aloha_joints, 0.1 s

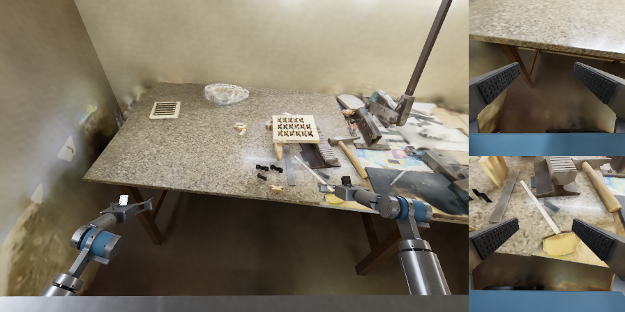R joints 111 -76 -85 -77 18 53 -9, 626 -405 55, 73 0 -68, -1 -100 -1, 92. L joints -80 -91 104 -102 17 44 -20, 577 384 21, 76 -1 -65, 1 -100 3, 92. Torso joints 304. Base. Camera 50 -4 806, 71 0 -71, 0 -100 0
[-1.395, -1.588, 1.810, -1.772, 0.291, 0.771, -0.352, 0.99, 1.939, -1.330, -1.489, -1.348, 0.317, 0.928, -0.152, 0.99, 0.304, 0.000, 0.000, 0.000]

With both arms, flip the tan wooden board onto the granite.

[-1.397, -1.587, 1.811, -1.773, 0.291, 0.771, -0.352, 0.99, 1.938, -1.331, -1.489, -1.348, 0.317, 0.929, -0.153, 0.99, 0.304, 0.000, 0.000, 0.000]
